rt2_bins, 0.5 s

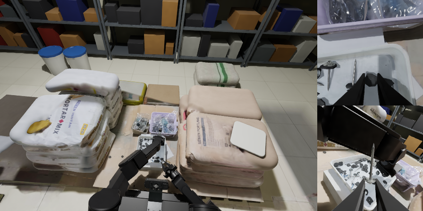R 360 -25 157, 74 66 -9, 65 -67 36, 16. L 596 20 29, 45 -4 -89, -9 -100 0, 19. Camera -86 -7 1218, 68 4 -73, 9 -100 3

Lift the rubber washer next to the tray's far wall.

0 128 128 128 128 128 128 255 92 132 181 110 119 83 237
